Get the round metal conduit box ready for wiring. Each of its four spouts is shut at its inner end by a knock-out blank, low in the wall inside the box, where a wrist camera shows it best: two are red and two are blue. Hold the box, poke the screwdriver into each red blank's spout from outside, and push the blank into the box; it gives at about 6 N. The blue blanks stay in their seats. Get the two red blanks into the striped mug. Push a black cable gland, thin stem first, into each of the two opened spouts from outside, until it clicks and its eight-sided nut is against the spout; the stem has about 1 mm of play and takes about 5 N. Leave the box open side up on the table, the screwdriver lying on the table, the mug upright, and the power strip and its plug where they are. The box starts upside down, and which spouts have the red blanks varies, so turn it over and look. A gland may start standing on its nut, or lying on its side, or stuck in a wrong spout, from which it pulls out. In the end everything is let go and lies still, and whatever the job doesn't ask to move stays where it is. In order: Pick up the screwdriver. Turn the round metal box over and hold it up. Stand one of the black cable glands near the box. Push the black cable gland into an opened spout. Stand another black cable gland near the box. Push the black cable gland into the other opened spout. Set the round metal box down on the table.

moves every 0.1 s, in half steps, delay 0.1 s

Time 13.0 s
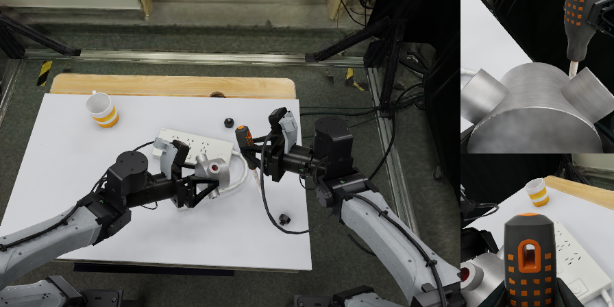C564 R510655330413531539549536580029 L490668318588532536548442434072

R487440483520490512490 L488336512571522443490
R488442486519492509490 L490360508561518454490
R488444486517492509490 L490364500560518456490
R488446488517494509490 L489364492558518457490
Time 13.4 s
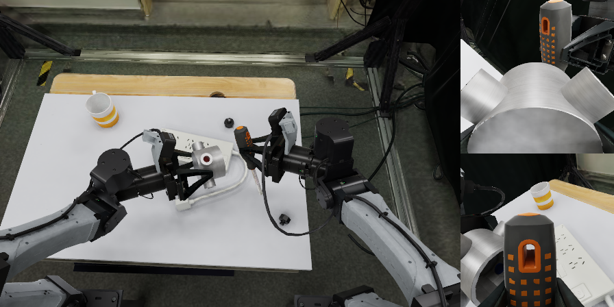C564 R509654329412528538546535581029 L488659321593512534535447423072

R490446488517494509490 L483370491558516459490
R492452490515494509490 L483382491551512466490
R495468495509496506490 L484390489550512470490
R496484499 L484398487545510473490
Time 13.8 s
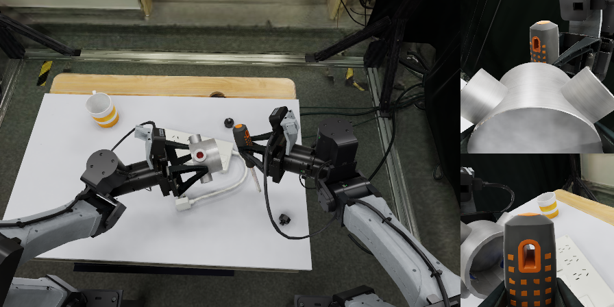C564 R508648328410523537543531585029 L487652322596497529524453415072

R498494502 L482406489545508475490
R499494504 L482408489543508475490
R499494504 L484414489541506477490
R499494504 L484418489538506478490
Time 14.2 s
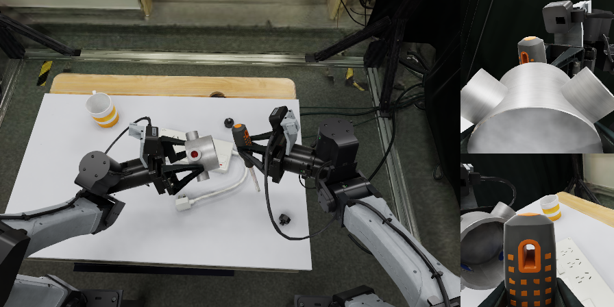C564 R508648327410522537542531585029 L486648321596489524518459411072

R499494504 L482418489538504478490
R499496504 L483422491536502482490
L485426491533500483490
L489432492531500485490
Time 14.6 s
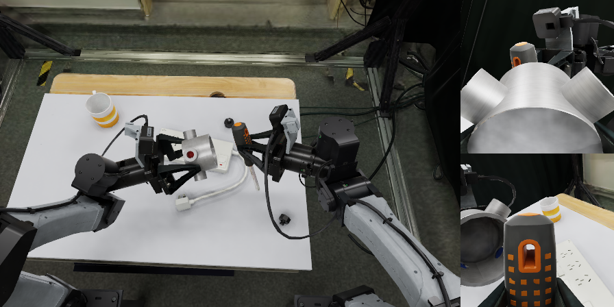C564 R508647328410522537542530585029 L485646321596484521514462408072

R502504500 L489434494529500487490
R502504500 L489438496526498488490
R502504500 L488440498524498488490
R502504500 L490442498524498488490
